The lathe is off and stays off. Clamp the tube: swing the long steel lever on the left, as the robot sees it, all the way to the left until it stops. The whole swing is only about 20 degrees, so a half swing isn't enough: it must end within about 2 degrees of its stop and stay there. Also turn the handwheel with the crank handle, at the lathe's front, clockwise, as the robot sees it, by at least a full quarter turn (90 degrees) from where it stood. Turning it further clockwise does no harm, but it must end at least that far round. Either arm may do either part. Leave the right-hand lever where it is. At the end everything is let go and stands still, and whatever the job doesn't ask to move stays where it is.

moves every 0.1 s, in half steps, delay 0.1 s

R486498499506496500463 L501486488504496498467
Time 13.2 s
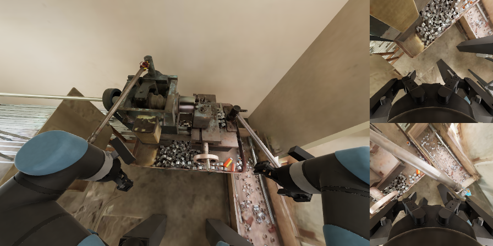C558 R579621260501600500570500428085 L442621267499600500571501430085

R472496498512490503463 L499470478508490494467
R442492499522480503463 L490436459519480489467
R416490499532470506490 L479408445525470485490
R386488503544460509472 L457372445535460480478
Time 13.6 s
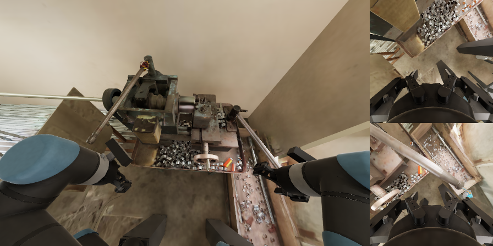C558 R576620261500600506573505432063 L442616264502600505575502434059

R361488506552452509485 L437346448542452474493
R345490513558446509500 L419328475548446473500
R335492519561444512500 L406318501550444471500
R332500526563442512500 L421334556552442469500
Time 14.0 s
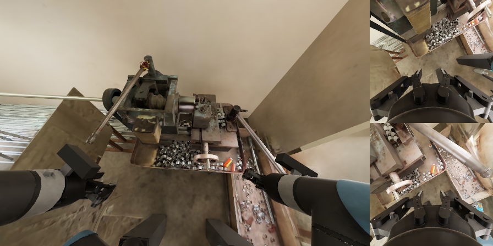C558 R562618262494597524583518447048 L436600260508597521585504448052

R332506532563440512500 L438352605554442469500
R345520541561444512500 L470396640541454476500
R357532548558446509500 L495432662529468484500
R383550553542462506500 L511468657517480491500
